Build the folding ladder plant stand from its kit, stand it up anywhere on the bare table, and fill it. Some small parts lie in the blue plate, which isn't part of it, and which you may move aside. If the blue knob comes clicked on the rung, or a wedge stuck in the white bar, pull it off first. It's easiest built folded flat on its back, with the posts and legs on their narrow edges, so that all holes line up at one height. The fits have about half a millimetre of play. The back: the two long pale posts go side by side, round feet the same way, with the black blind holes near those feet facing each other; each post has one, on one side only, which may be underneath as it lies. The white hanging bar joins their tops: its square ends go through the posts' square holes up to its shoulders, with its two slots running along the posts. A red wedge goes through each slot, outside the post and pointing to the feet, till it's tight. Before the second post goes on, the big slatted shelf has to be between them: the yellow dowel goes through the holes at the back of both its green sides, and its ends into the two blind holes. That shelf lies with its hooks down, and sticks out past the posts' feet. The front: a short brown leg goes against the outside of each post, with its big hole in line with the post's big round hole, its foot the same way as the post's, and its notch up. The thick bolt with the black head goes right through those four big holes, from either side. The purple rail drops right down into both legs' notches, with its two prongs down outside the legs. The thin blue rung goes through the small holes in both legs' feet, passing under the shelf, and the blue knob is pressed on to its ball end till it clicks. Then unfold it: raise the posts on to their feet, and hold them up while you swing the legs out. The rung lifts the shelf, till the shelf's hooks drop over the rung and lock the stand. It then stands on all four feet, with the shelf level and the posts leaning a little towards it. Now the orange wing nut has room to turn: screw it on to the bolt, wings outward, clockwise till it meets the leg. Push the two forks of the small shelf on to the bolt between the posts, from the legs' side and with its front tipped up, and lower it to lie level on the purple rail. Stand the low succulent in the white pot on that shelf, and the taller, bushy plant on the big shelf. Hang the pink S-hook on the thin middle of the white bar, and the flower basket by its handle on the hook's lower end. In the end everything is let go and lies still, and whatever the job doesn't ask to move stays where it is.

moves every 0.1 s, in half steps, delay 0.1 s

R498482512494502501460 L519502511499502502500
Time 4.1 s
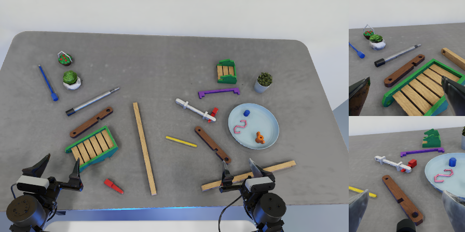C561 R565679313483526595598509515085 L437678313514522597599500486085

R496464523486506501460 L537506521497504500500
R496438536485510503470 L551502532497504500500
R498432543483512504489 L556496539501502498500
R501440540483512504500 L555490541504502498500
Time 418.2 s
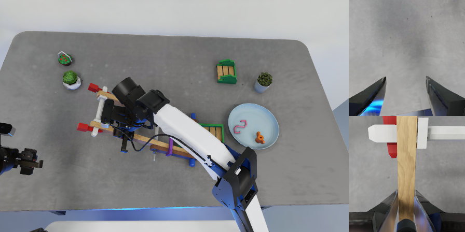C561 R472674331452587504505498600016 L418662306508591540599499485047

R491476524504518508490
R489470541503532513490
R489464553503542515490
R490462559504546517490
R491462558506546515490
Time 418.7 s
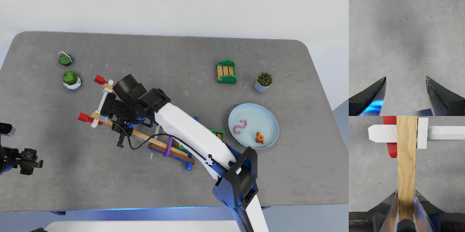C561 R472672336451586512521498598016 L418662306508591540599499485047

R491462558507546516490
R497462557507544516490
R500462560510544516490
R501460558510546516490
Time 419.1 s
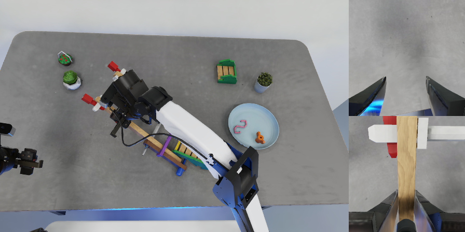C561 R472670344452583527545497589016 L418662306508591540599499485047

R502458557511546517490
R503456555511546517490
R507454558513544519490
R509452555516544518490
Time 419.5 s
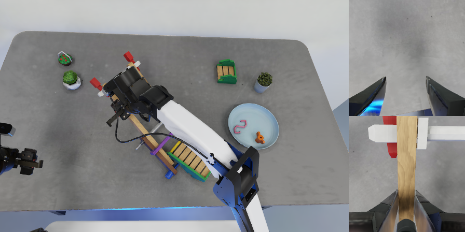C561 R473667352457580542566496575016 L418662306508591540599499485047

R512452554517544517490
R512450551519546518490
R513446550519544521490
R513442547522544521490
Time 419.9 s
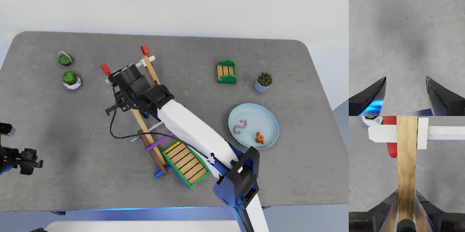C561 R477664360467576556582494557016 L418662306508591540599499485047

R512436544525542521490
R507422535535532524490
R501410527542522527490
R496400520550512531490
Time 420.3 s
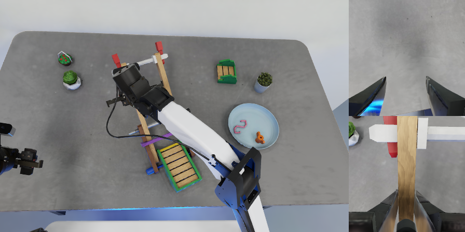C561 R481660364476569568591492540016 L418662306508591540599499485047

R493396520554508532490
R495396519557506529490
R494398516557506529490
R497404510555508528490
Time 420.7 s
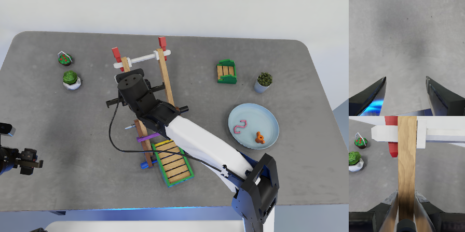C561 R480653364470549582593494537016 L418662306508591540599499485047

R499408507553508526490
R499416504548506524490
R500422503543504523490
R500428503535504521490
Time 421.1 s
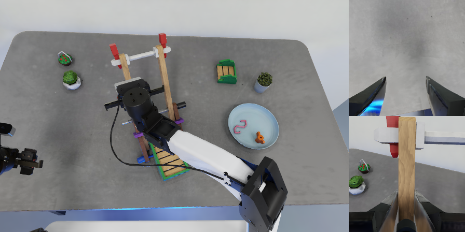C561 R479648363467527591593493536016 L418662306508591540599499485047

R502434501530504520490
R503438503523504516490
R505444504517504514490
R505448504514504512490
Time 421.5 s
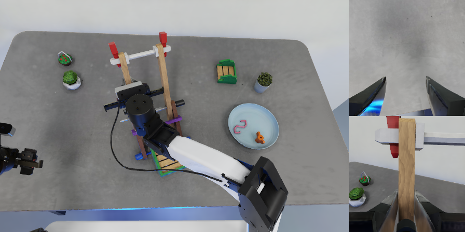C561 R479646363467517593594494535016 L418662306508591540599499485047

R505450504514504512490
R505450504514504512490
R505450504512504510490
R505450504512502510490
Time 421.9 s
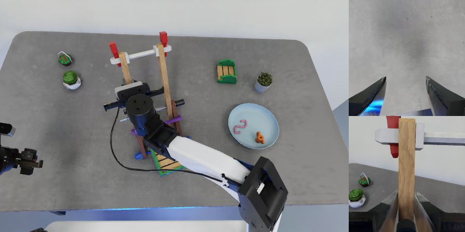C561 R479645363467517593594494534016 L418662306508591540599499485047

R505452504512502510490
R503452505512502510490
R502450504512502510490
R503452503512502510490
R505452504512502510490
R505452504512502510490
R500500500500500500490
hold
R502494501
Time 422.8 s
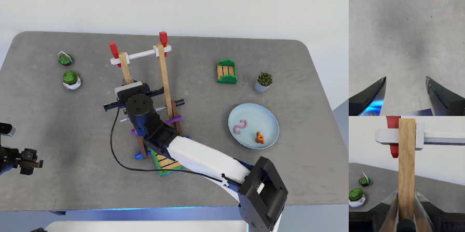C561 R479646363467517593594493534016 L418662306508591540599499485047

R502492501
R502492501
R498484506
R495476512
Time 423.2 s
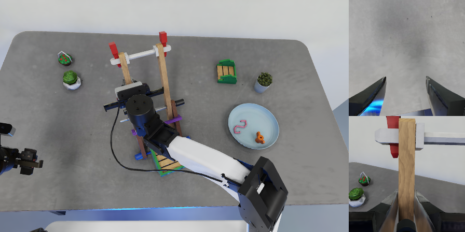C561 R479646363467517593594493535016 L418662306508591540599499485047

R493472520
R493468528505502504490
R490464536508502506490
R489464538509502508490
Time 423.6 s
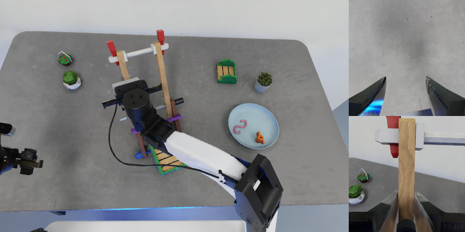C561 R477647366467521592593492535016 L418662306508591540599499485047

R486464538509500508490
R486464538508500506490
R486462538509500508490
R489462535510500506490
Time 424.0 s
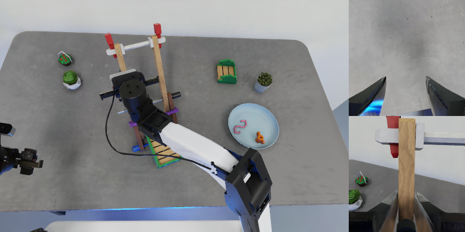C561 R475647373467522592593492535016 L418662306508591540599499485047

R492464525510500506490
R493466520510500506490
R495466519510502506490
R493468520510502506490
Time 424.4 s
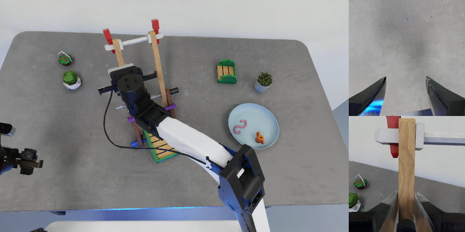C561 R473647377467521592593492535016 L418662306508591540599499485047

R494468516509500508490
R497472513509500508490
R498478512509500508490
R499480510509502508490
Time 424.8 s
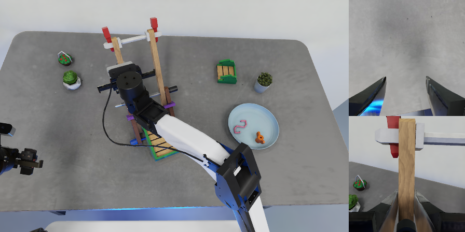C561 R472647379467521592593492535016 L418662306508591540599499485047

R499478510509502508490
R501478508508502506490
R499478507508502506490
R501476506508502506490
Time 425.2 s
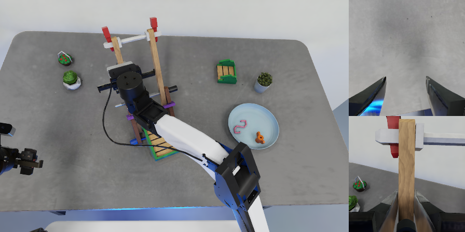C561 R472647379467520592593492535016 L418662306508591540599499485047

R501476506508502506490
R501476506508502506490
R501476506508502506490
R501476506508502506490
R501478506508502506490
R502480504506502505490
R500484503
R502486501
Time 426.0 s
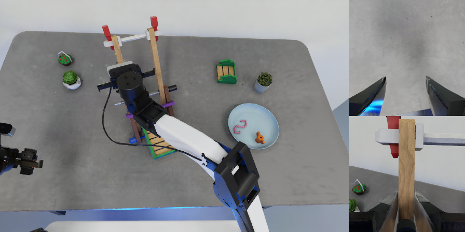C561 R472647380467518593594493534016 L418662306508591540599499485047

R502486501
R502486501
R502486501
R502486501
R500486500
R500490500
R500494500
